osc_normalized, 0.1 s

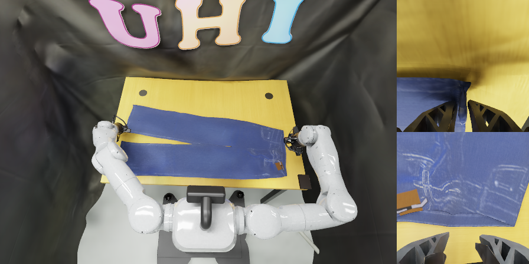R 425 -469 173, 25 7 -97, 97 3 25, 30. L 580 509 26, 57 -8 -82, 14 99 0, 9. Camera -94 22 1266, 47 1 -88, 3 -100 1

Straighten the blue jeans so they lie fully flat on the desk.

[0.000, 0.000, 0.000, 0.000, 0.000, 0.000, 0.20, -0.002, 0.002, 0.002, 0.000, 0.000, 0.000, 1.00]
